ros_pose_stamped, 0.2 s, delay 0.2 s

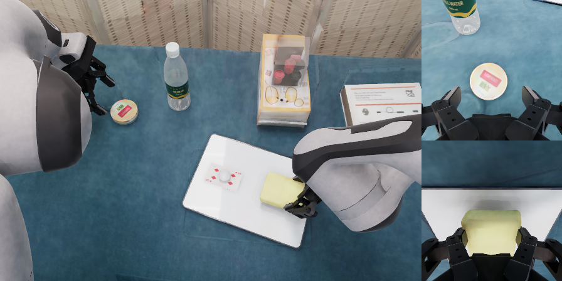R 427 -141 43, 10 41 -91, -97 24 0, 62. L 629 344 79, 1 -50 -87, -100 -2 0, 85. Camera 90 18 832, 50 5 -86, 10 -99 0
right_pose: {position: {x: 0.4273, y: -0.1408, z: 0.0429}, orientation: {x: -0.601, y: 0.770, z: 0.133, w: 0.167}}
right_gripper: {position: 0.0623}
left_pose: {position: {x: 0.6290, y: 0.3439, z: 0.0788}, orientation: {x: 0.691, y: -0.676, z: 0.185, w: 0.179}}
left_gripper: {position: 0.0848}

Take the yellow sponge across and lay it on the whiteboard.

right_pose: {position: {x: 0.4293, y: -0.1402, z: 0.0306}, orientation: {x: -0.602, y: 0.770, z: 0.132, w: 0.167}}
right_gripper: {position: 0.0222}
left_pose: {position: {x: 0.6343, y: 0.3443, z: 0.0689}, orientation: {x: 0.691, y: -0.675, z: 0.186, w: 0.179}}
